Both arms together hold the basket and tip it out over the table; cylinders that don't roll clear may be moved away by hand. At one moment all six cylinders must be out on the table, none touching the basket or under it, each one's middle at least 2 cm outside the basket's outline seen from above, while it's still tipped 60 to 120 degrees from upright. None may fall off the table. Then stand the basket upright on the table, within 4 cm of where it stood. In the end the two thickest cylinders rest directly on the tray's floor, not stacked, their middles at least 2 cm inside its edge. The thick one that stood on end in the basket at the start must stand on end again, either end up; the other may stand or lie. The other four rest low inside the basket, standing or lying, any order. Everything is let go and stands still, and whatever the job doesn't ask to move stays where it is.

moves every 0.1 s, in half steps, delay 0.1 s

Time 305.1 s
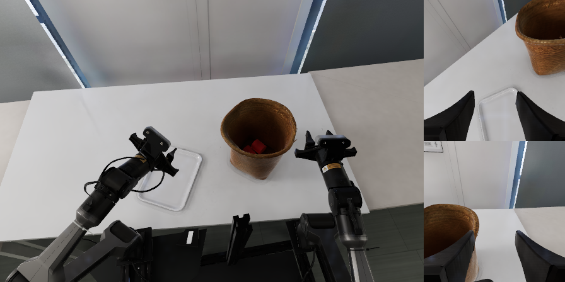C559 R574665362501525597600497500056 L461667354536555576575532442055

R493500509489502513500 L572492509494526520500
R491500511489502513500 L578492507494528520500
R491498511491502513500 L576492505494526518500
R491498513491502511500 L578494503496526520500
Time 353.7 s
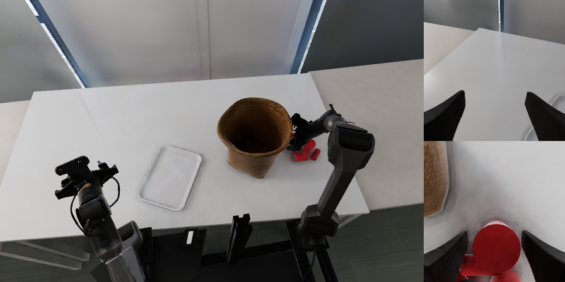C559 R577738398468593519558503581066 L397673335451550571585509552079

R502498500500500500460
R504498500500500498460
R502498500500500498460
R502498502502500498460
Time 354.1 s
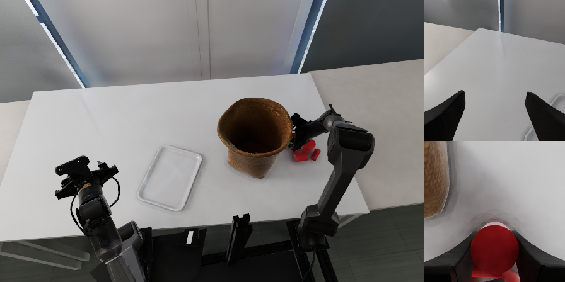C559 R577738398468593519558503581045 L397673335451550571585509552079

hold
hold
hold
hold
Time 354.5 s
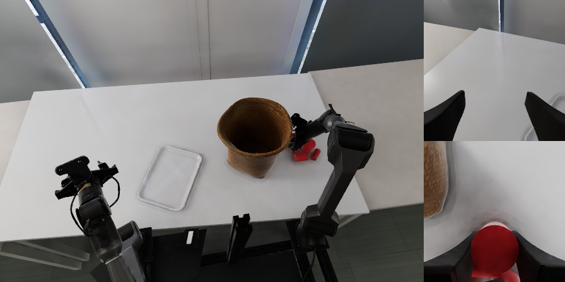C559 R577738398468593520558503581045 L397673335451550571585509552079

hold
hold
hold
R491474505505496507490
R483448514511494511490
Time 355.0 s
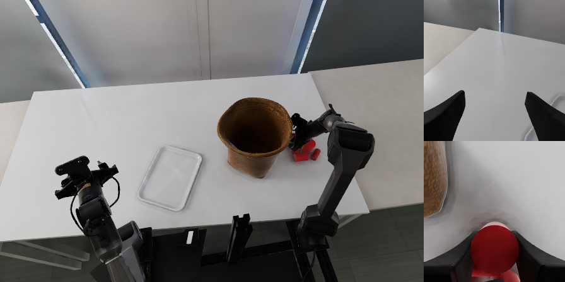C559 R577738398469593520558502582045 L397673335451550571585509552079

R487408529523498516490
R495378538530504521490
R508360541536512523490
R518354542538516524490
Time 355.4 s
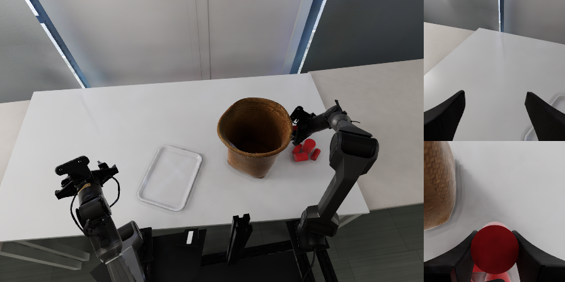C559 R576722403462586533559495581045 L397673335451550571585509552079

R515352537538516524490
R509350533540514524490
R487350529540508522490
R469352527540502520490
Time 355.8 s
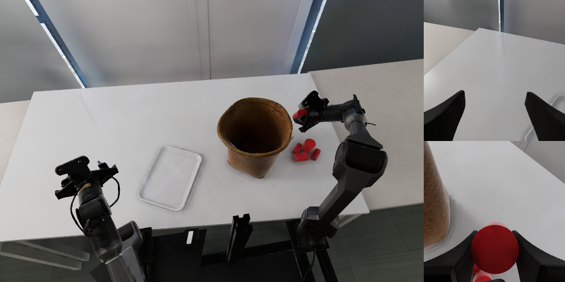C559 R578699409457572554567485573045 L397673335451550571585509552079

R443362527535496517490
R425374527531492515490
R399392527523488512490
R385404526517488512490
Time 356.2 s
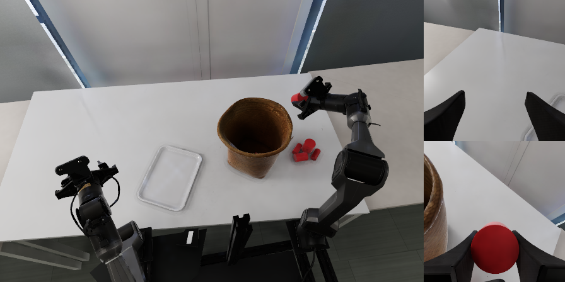C559 R570682413452561564566477571045 L397673335451550571585509552079

R391426524511492511490
R405442524507496509490
R418456523504498504490
R448470519
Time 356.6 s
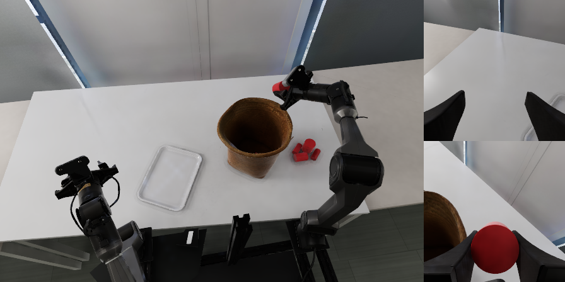C559 R551672415445555563562476575045 L397673335451550571585509552079

R448478519
R438484522500500502490
R423486527
R440490521
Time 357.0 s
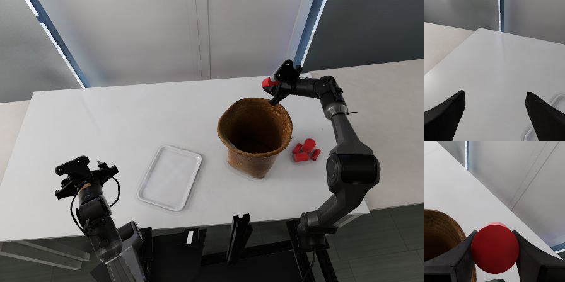C559 R541668417445555563561475575045 L397673335451550571585509552079

R440492521
R434494520498502500490
R424494523
R438496518
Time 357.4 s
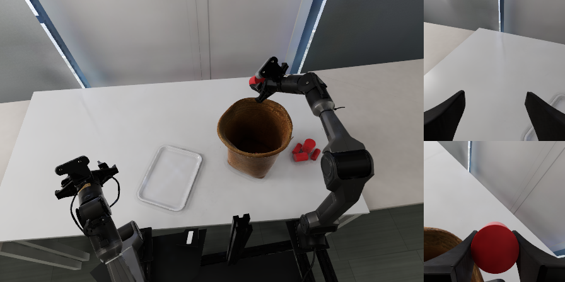C559 R530668419445556562560476576045 L397673335451550571585509552079

R438500514500502500490
R433502512500500498490
R421502511
R437500508
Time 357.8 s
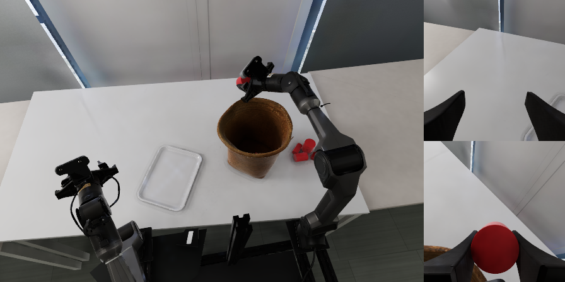C559 R518669420445558560559475577045 L397673335451550571585509552079

R438506502500500498490
R434510498498500498490
R424514497498498498490
R440510499
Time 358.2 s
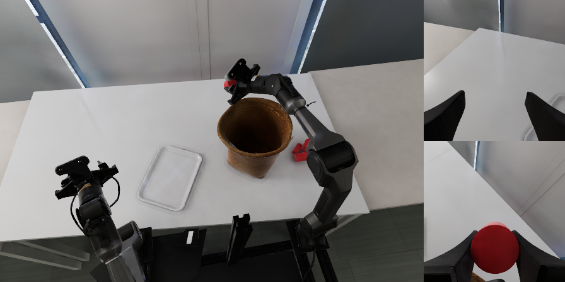C559 R507671418445560559557475578045 L397673335451550571585509552079

R440514493498498498490
R437520486498498496490
R429524484498496496490
R445518489
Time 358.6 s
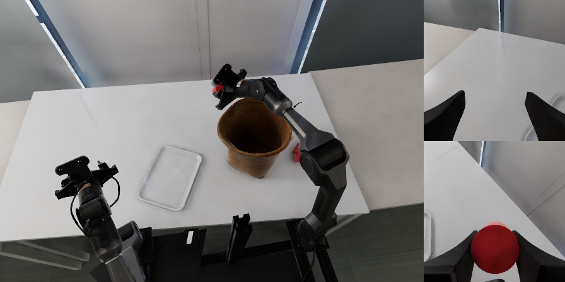C559 R497675415446563555554475581045 L397673335451550571585509552079

R447522485496498496490
R446528479494498495490
R440536472493496493490
R452530478492496495490
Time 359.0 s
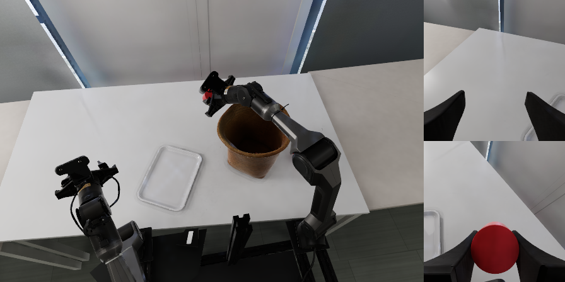C559 R488679410447566552551476583045 L397673335451550571585509552079

R454536474490496495490
R455542468489498493490
R449550461489498491490
R462538472491498493490
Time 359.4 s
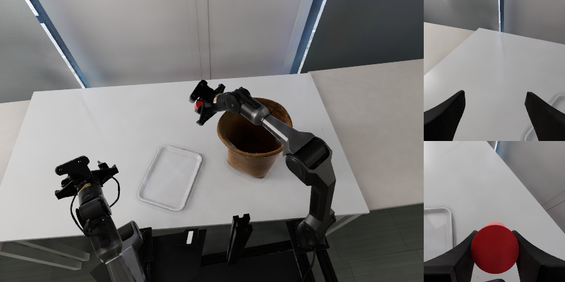C559 R480686404448571547548479585045 L397673335451550571585509552079

R463540470488498495490
R463546468486500495490
R459554464485500493490
R458562458485500493490
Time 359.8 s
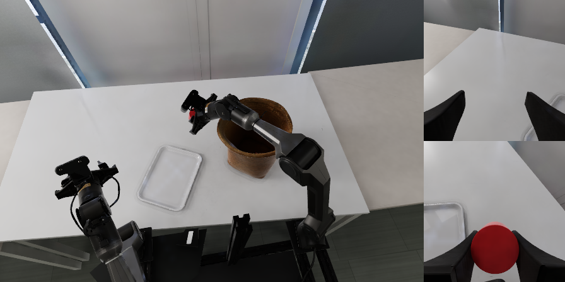C559 R473695397451577540545483588045 L397673335451550571585509552079

R458566454483500492490
R460566456483502492490
R473550469487502493490
R477554470487504493490
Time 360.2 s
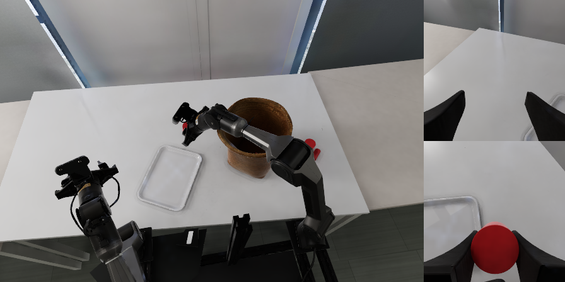C559 R468704390454582534544489589045 L397673335451550571585509552079

R475556470487504493490
R471566465485506493490
R478552474489504493490
R478556472489504493490
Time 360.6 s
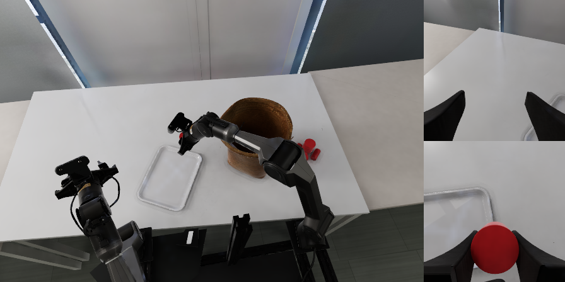C559 R465713384458586528546493589045 L397673335451550571585509552079

R479560470489504493490
R479568468487506491490
R484556476489506493490
R488550481491506493490
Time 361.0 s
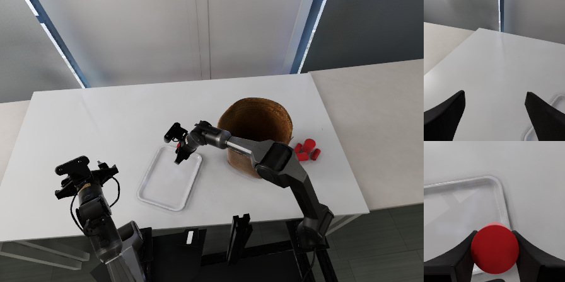C559 R462723378463590523547497588045 L397673335451550571585509552079

R489542485493504493490
R491538487495504493490
R493536489494504495490
R495530491496502496490
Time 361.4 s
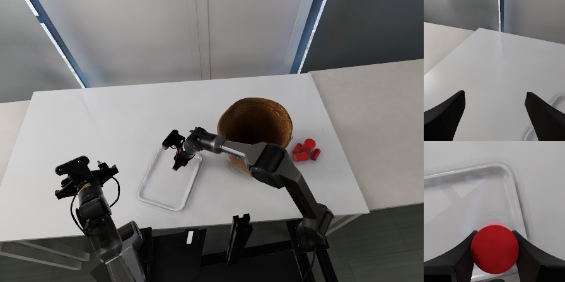C559 R461730375467592520549499587045 L397673335451550571585509552079

R495524493
R494522495498502498490
R494520495498502498490
R494522495498502498490
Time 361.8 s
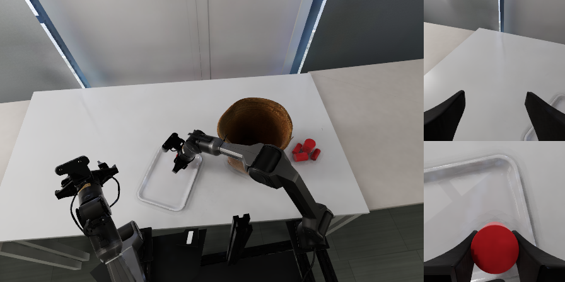C559 R461733373468593518550500587045 L397673335451550571585509552079

R494522497498502498490
R494516499
R494510501
R494504503
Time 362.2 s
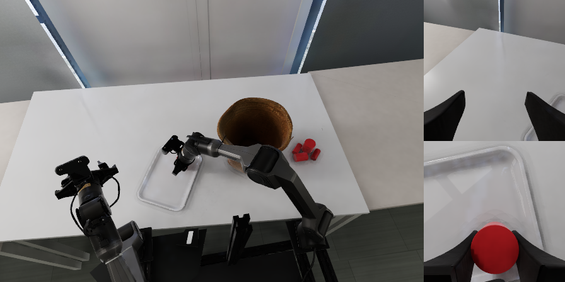C559 R461736372470594517550500586045 L397673335451550571585509552079

R494502503
R494502503
R493502505
R496502504
R496500504
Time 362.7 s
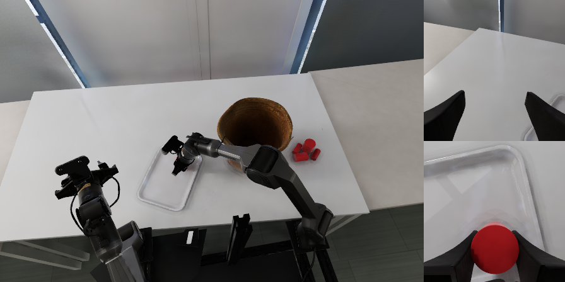C559 R460737372470594517551500586045 L397673335451550571585509552079

hold
hold
hold
hold
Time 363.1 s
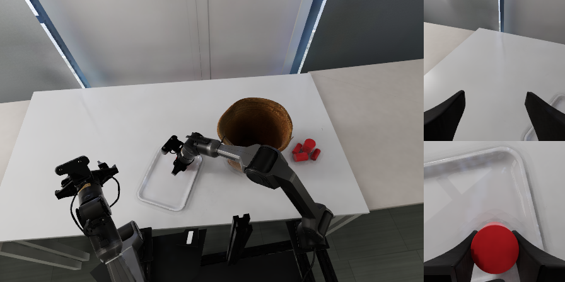C559 R460737373470594518551500586045 L397673335451550571585509552079

hold
R500500500500500500529
R500498500500500500529
R502496500500500500525
R502492498500500500506
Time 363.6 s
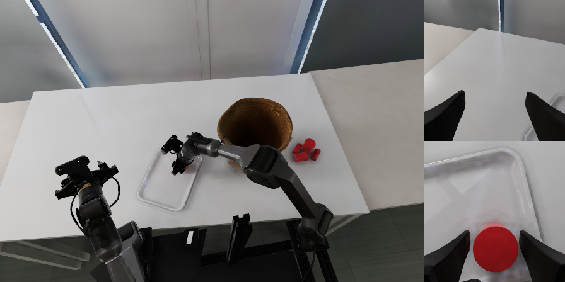C559 R460736373470594518551500586069 L397673335451550571585509552079

R504476496
R506460497
R511426495
R515398493500500502500
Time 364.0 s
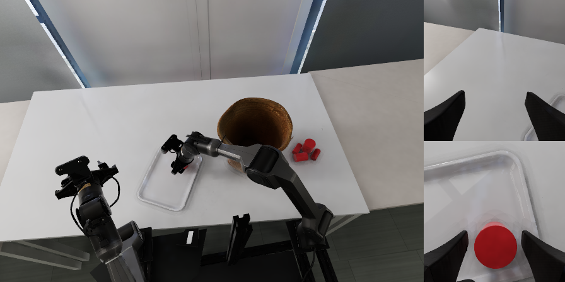C559 R460734373469593518551500586072 L397673335451550571585509552079

R518372498503496510500
R518358502507492517500
R526352506510490521500
R537356509512490519500
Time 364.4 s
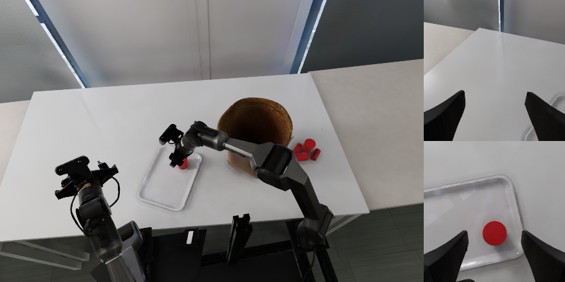C559 R460711373461589521547500588072 L397673335451550571585509552079

R555364513515492515500
R569374514515492509500
R589390518516496503500
R602402523518498500500
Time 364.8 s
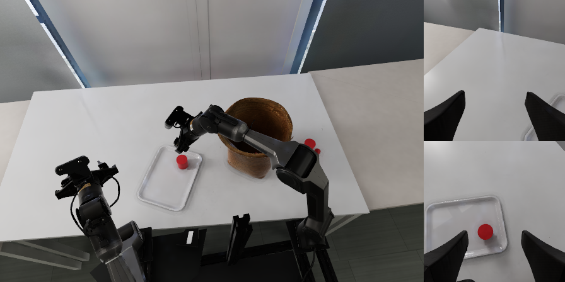C559 R468687377451582529544494590072 L397673335451550571585509552079

R604428524514502495500
R598450525513504491500
R592466522509506489500
R571482516507504489500
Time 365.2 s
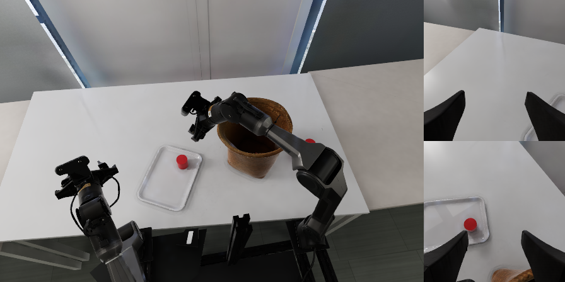C559 R482675381452580537546486588072 L397673335451550571585509552079

R573484517505506488500
R581484517505506488500
R592482522507510489500
R575486517505508490500
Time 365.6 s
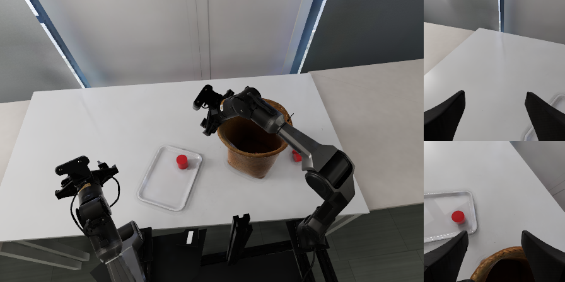C559 R493671385457580542548481586072 L397673335451550571585509552079

R575488517505508488500
R581490515505510488500
R595490519505512486500
R577492515503510490500
